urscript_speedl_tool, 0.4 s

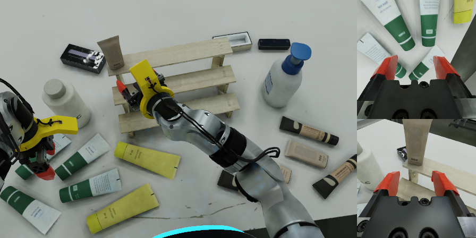R -101 486 319, -58 32 75, 79 -4 62, 49. L -261 548 150, 7 97 -24, 30 -25 -92, 56. Camera 639, 0 91 41, 100 0 0

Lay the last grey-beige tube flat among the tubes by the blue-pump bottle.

speedl(in_tool([0.013, 0.000, 0.025, -0.10, 0.15, 0.10]), a=5) # right
rq_move(111) # right
speedl(in_tool([0.000, 0.000, 0.000, 0.00, 0.00, 0.00]), a=5) # left
rq_move(92) # left
